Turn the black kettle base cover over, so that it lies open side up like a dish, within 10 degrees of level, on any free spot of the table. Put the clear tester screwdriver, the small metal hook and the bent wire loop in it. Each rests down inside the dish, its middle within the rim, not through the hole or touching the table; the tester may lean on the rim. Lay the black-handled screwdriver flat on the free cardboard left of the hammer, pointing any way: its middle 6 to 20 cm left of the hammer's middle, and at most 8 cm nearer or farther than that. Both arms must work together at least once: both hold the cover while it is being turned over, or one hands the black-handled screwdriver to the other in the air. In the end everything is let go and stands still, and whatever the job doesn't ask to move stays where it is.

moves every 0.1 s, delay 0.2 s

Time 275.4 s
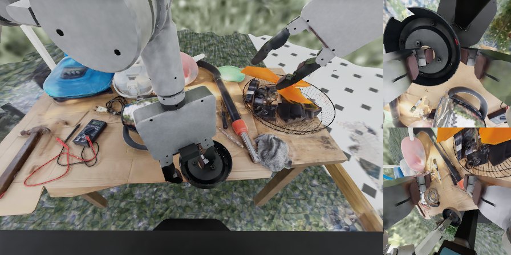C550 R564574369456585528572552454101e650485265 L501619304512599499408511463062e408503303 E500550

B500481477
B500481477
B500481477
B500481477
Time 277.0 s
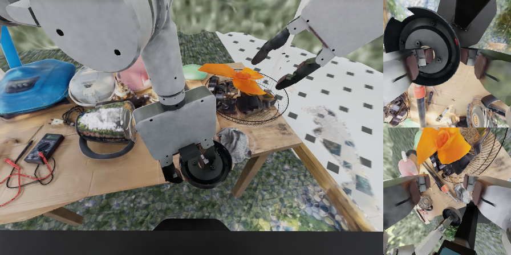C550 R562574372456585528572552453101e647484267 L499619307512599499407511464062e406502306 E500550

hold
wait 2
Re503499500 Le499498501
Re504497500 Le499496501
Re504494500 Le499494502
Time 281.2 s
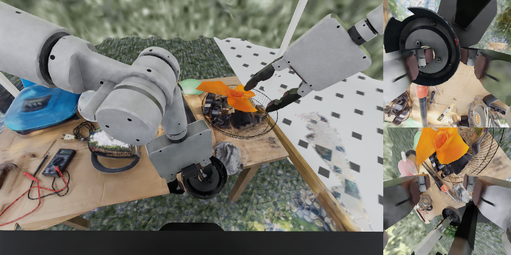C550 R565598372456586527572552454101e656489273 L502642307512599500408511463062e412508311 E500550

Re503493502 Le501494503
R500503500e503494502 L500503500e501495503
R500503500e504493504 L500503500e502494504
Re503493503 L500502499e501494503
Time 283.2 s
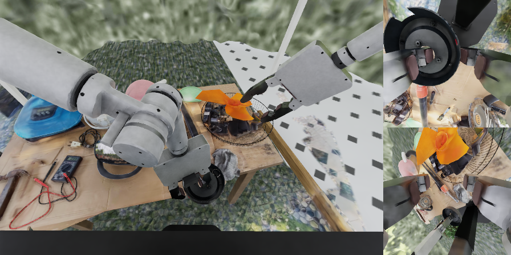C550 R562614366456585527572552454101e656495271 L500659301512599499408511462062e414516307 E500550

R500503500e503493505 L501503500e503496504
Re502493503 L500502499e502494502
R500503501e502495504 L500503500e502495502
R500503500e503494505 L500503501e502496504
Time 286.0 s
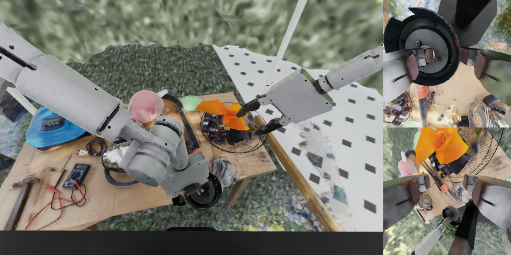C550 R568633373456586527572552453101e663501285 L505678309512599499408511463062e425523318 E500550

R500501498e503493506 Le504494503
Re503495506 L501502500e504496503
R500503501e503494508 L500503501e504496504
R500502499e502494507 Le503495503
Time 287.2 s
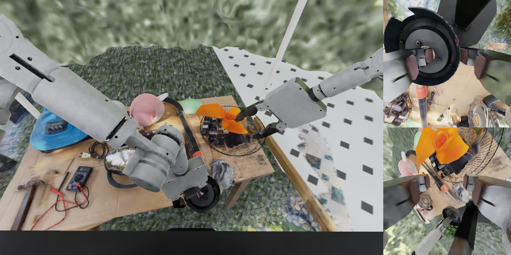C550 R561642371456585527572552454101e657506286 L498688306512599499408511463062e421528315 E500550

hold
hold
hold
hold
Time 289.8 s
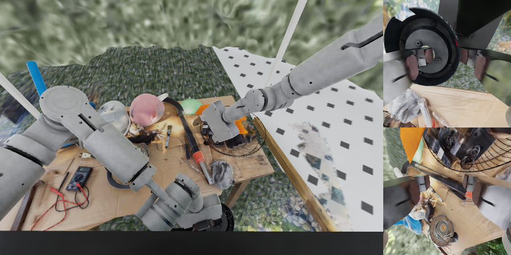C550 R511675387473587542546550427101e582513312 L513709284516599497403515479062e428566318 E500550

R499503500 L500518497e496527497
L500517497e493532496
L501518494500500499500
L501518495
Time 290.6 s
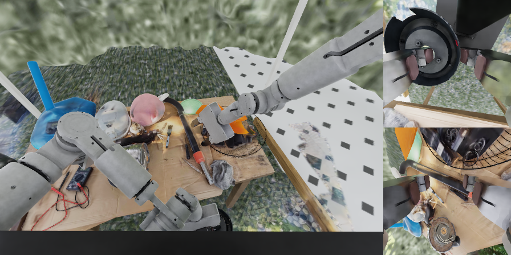C550 R509678388474587542546550426101e577515312 L513725282517599499403516481062e426583315 E500550

L500499499
hold
R499501502503503502500
R498504505506505503500
R497508504506504503500
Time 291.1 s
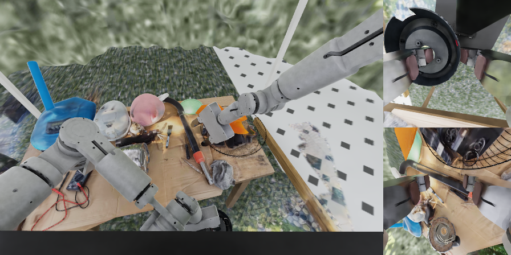C550 R509677389473586544544551426101e577516312 L513725281517599499403516481062e426586315 E500550

R497509504505504503500
R498510502502502501500
R498511501
R498510503
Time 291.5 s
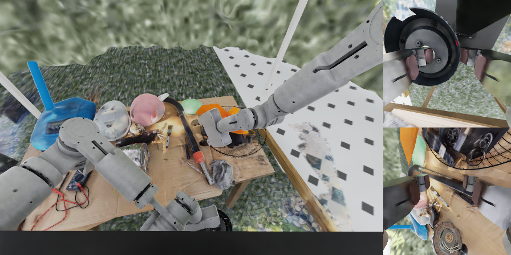C550 R508680391473581552537559428101e573519313 L513725281517599499403516481062e426586315 E500550

R498509503
R498509503
R499509503e505512507
R499508503e506511507
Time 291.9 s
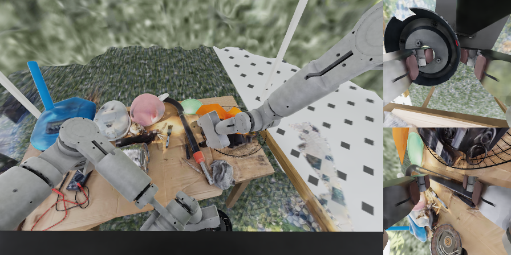C550 R507685392473581552537559428101e572524314 L513725281517599499403516481062e426586315 E500550

R499508501
R499504501
hold
hold
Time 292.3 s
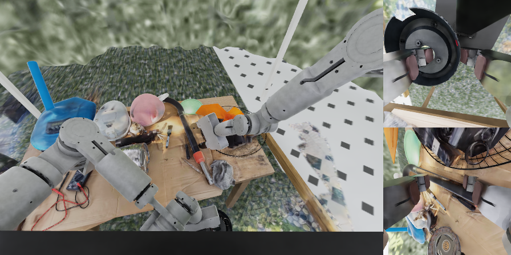C550 R507688393473581552537558428101e573527316 L513725281517599499403516481062e426586315 E500550

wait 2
R498503504
R496507508
R496509507
R497509505
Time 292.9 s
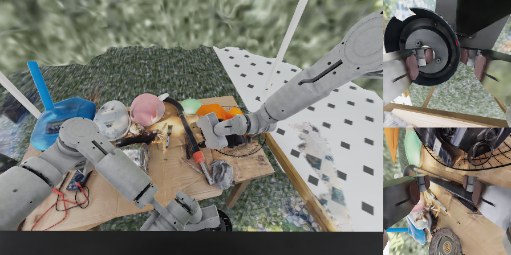C550 R506689395473581552537559428101e573529317 L513725281517599499403516481062e426586315 E500550

R498507503
R499506500
R500503499
Re505502502
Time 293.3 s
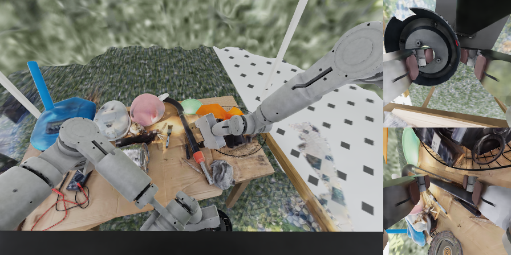C550 R505693397473581552537559428101e572533318 L513725281517599499403516481062e426586315 E500550

Re504502502
hold
hold
hold
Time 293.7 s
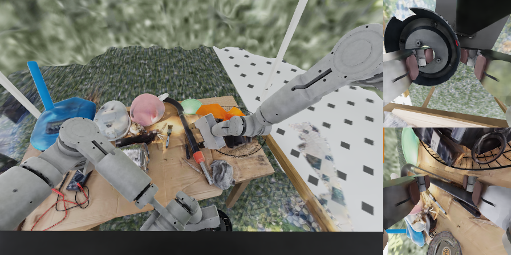C550 R505693397473581552538559428101e573534318 L513725281517599499403516481062e426586315 E500550

hold
hold
R503500497
R507500493
R510500491
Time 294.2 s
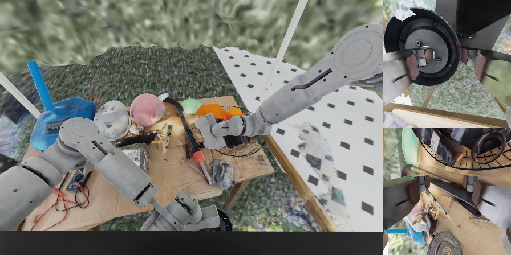C550 R505693397473581552537559428101e574533318 L513725281517599499403516481062e426586315 E500550

R511500489
R511500488
R511500488
R510500488e515500504
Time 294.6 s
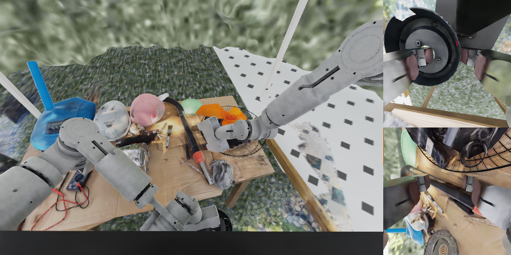C550 R509693392473581552537559428101e577532319 L513725281517599499403516481062e426586315 E500550

R509500487e515500504
R508500486
R507500485
R505500485
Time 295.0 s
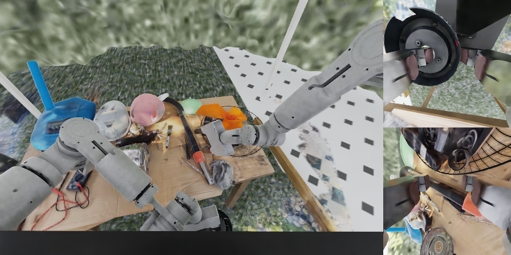C550 R513693386473581552537559428100e581532320 L513725281517599499403516481062e426586315 E500550

R504500484
R504500484
R504500484
R503500484e506502502
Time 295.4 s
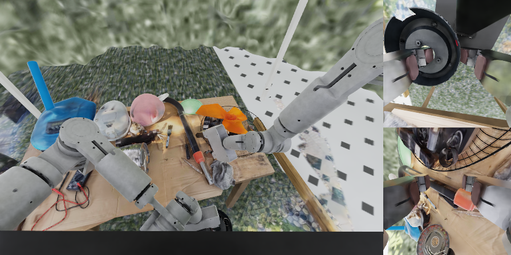C550 R515693381473581552537559428100e582531320 L513725281517599499403516481062e426586315 E500550

R503500484e506503502
R503501486
R502500488
R501499493
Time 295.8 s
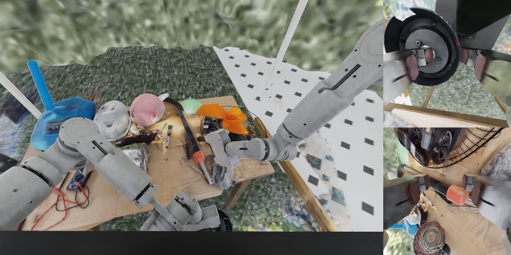C550 R516693374473581552537559428100e584531320 L513725281517599499403516481062e426586315 E500550

R501500498
hold
hold
hold
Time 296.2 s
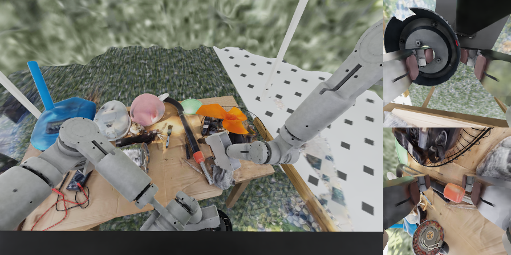C550 R517693372473581552537559428100e584530320 L513725281517599499403516481062e426586315 E500550

R500495500
R500491500
R500486499500498500500
R500482500500496500500
R500478499499489499500
R500476497498483498500
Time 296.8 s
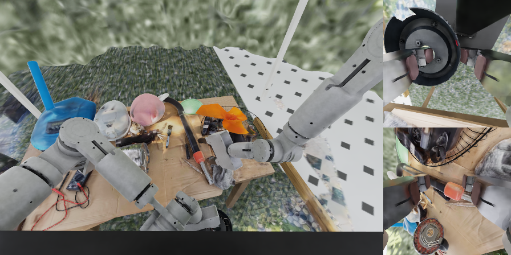C550 R517689371472581551539558429100e589526319 L513725281517599499403516481062e426586315 E500550

R505482495498476496500
R506489491497469494500
R507493491497466496500
R507494490497464497500
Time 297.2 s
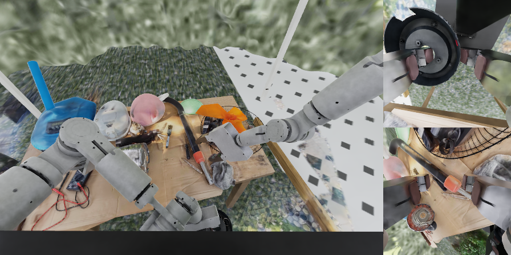C550 R517683366462585536564552444101e604522318 L513725281517599499403516481062e426586315 E500550

R508496492498467500500
R505496492499468502500
R503498492498477502500e516527503
R502499496499487502500
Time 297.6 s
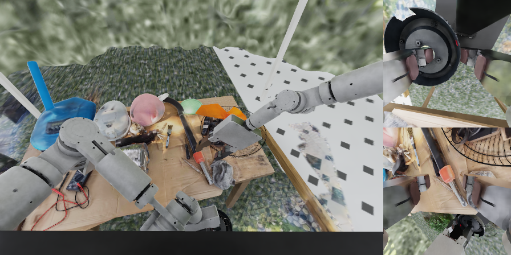C550 R520681360452588508586548486101e628533319 L513725281517599499403516481062e426586315 E500550

R500500498500494501500
hold
hold
hold
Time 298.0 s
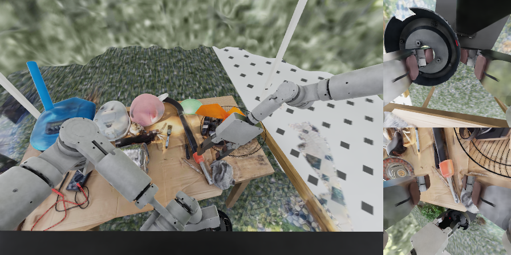C550 R520680358450587499587550502101e631540320 L513725281517599499403516481062e426586315 E500550

hold
R496503501500497499500
R492506501500494498500
R488509501501492498500
R486511501501491498500
R485513500500491498500
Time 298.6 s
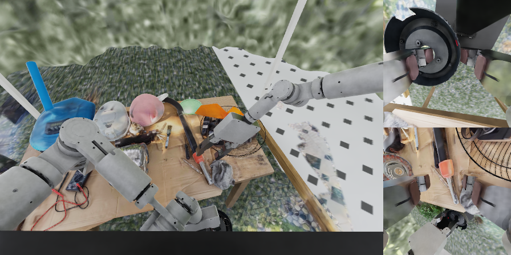C550 R518683359452588495587548508101e626543322 L513725281517599499403516481062e426586315 E500550

R485514501500492498500
R487516501500496499500
R489517501
R493515500
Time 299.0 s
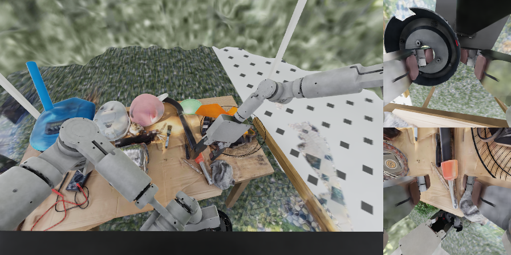C550 R512689359455589491587546518101e617548325 L513725281517599499403516481062e426586314 E500550

R496512499
R498508500
R500505500
R500503500
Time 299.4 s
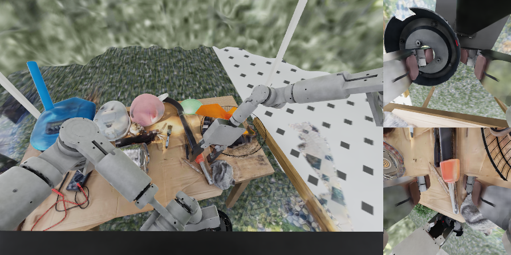C550 R510694359455589490587546518101e614553326 L513725281517599499403516481062e426586315 E500550

hold
hold
hold
hold
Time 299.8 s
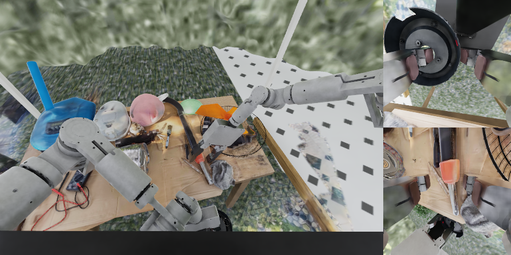C550 R510695359455589490587546518101e614553326 L513725281517599499403516481062e426586315 E500550

R500499495
R499500491
R499500488
R499500487
R500500486
R501500486
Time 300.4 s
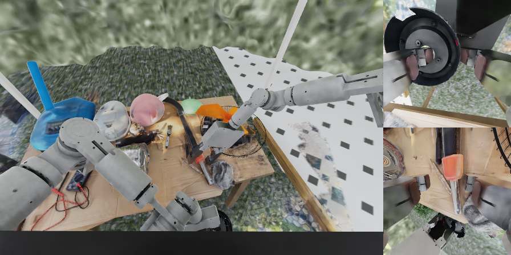C550 R508695356455589491587546518101e615552326 L513725281517599499403516481062e426586315 E500550

R502500487
R503500487
R504499486
R505500486
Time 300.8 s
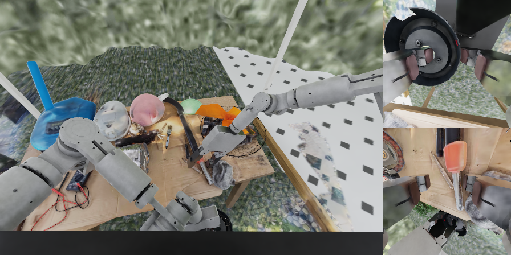C550 R509695350455589491587546518101e617550325 L513725281517599499403516481062e426586315 E500550

R505500487
R506500487
R505500488
R504499490
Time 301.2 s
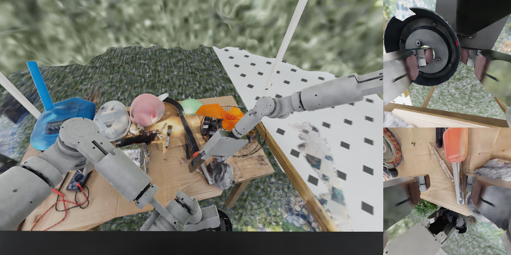C550 R511695344455589491587546519101e620548325 L513725281517599499403516481062e426586315 E500550

R503500494
R501500498
hold
hold
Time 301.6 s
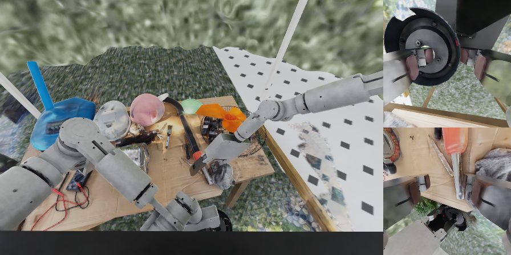C550 R512695341455589491587546518101e621547324 L513725281517599499403516481062e426586315 E500550

R501500499
R502500499
R502500498
R502500498
R502500498
R502500498
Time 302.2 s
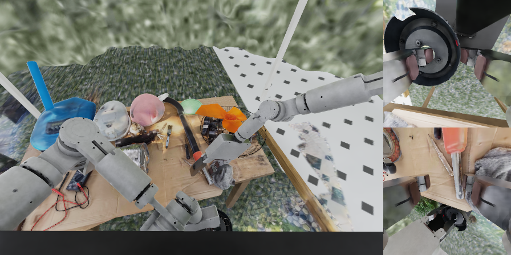C550 R512695340455589491587546518101e622547324 L513725281517599499403516481062e426586315 E500550

R502499499
R502500499
R501500498
R501500498
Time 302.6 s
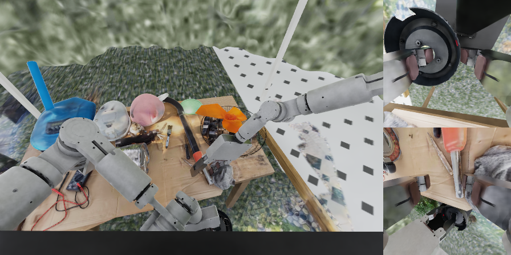C550 R513695340455589491587546518101e622546324 L513725281517599499403516481062e426586315 E500550

R502500498
R502500498
R502500498
R502500497
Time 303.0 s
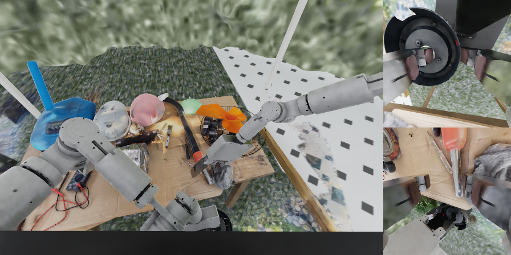C550 R513695339455589491587546518100e623546324 L513725281517599499403516481062e426586315 E500550

R501500498
R501500498
R502500498
R502500498
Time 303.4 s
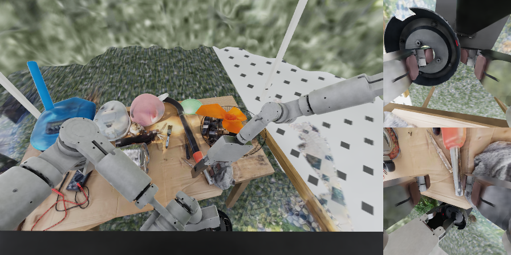C550 R513695338455589491587546519100e623546323 L513725281517599499403516481062e426586315 E500550

R502500498
R502500497
R501500497
R502500498
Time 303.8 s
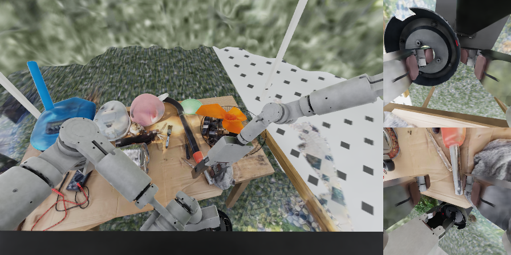C550 R514695337455589491587546519100e624546323 L513725281517599499403516481062e426586315 E500550

R502500498
R501500498
R501499498
R502499498
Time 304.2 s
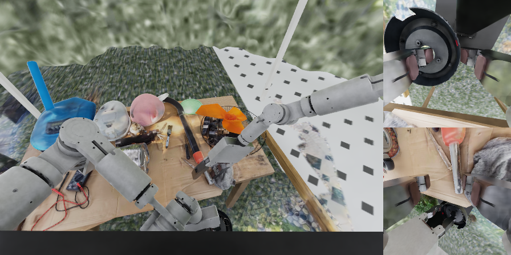C550 R514695336455589491587546519100e624545323 L513725281517599499403516481062e426586315 E500550

R502500498
R501500497
R502500498
R502500498
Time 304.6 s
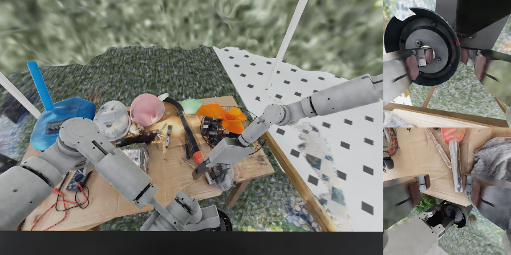C550 R515695335455589491587546518100e625545323 L513725281517599499403516481062e426586315 E500550

R501500498
R501500498
R502500498
R502500498
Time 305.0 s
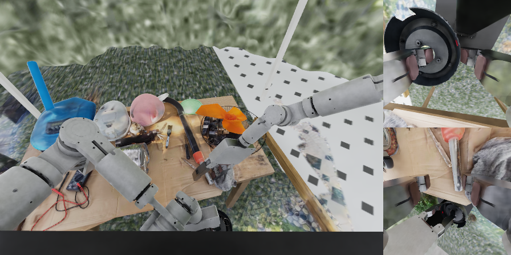C550 R515695335455589491587546518100e625545323 L513725281517599499403516481062e426586315 E500550

R501500498
R501500497
R502500497
R502500498
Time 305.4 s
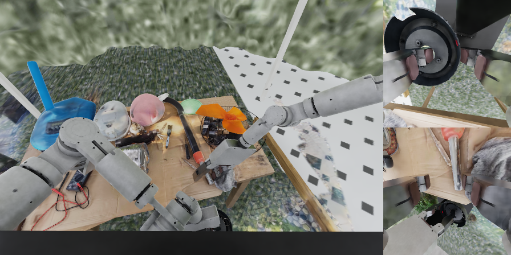C550 R516695334455589491587546519100e625544323 L513725281517599499403516481062e426586315 E500550

R501500498
R501500498
R502500498
R502500498
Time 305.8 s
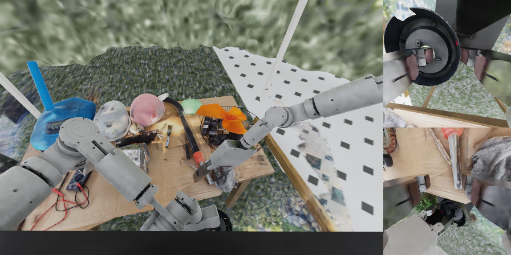C550 R516695333455589491587546519100e626544322 L513725281517599499403516481062e426586315 E500550

R501500497
R501500497
R502499498
R502500498
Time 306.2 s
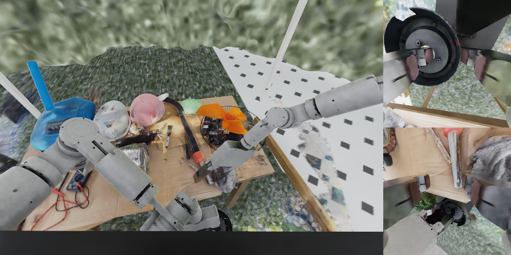C550 R516695332455589491587546519100e626544322 L513725281517599499403516481062e426586315 E500550

R501500498
R501500497
R502500497
R501500498
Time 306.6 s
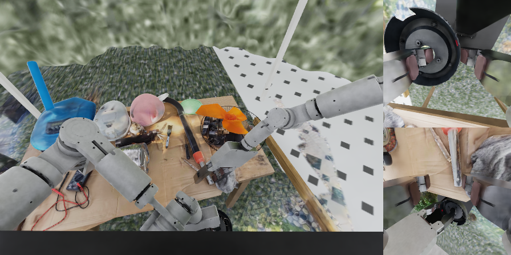C550 R517695331455589491587546519100e627544322 L513725281517599499403516481062e426586315 E500550

R501500498
R501500498
R501500497
R501500497
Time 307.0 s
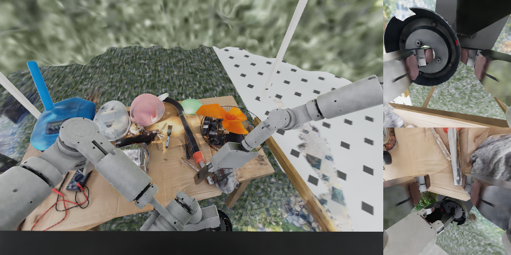C550 R517695330455589491587546519100e627543322 L513725281517599499403516481062e426586315 E500550

R500500500
R500500500
hold
hold
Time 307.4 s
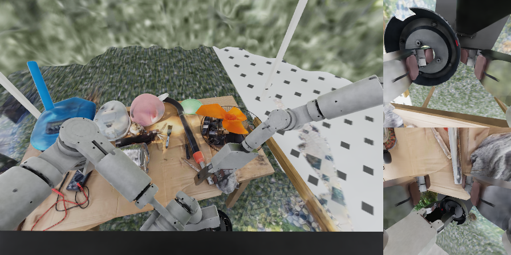C550 R517695330455589491587546518100e627543322 L513725281517599499403516481062e426586315 E500550

hold
R501497500
R501494501
R501492501
R501490501500500499500
R501486501500500497500
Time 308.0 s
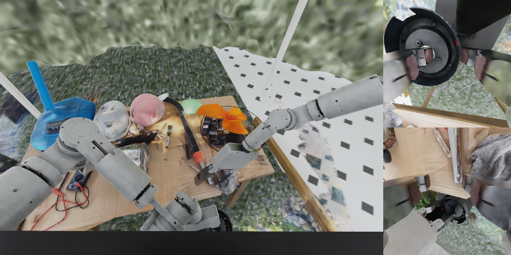C550 R517694329455589490587546518100e627542322 L513725281517599499403516481062e426586315 E500550

R501483501501500496500
R504484500502499496500
R509485499501499496500
R513487498501500495500
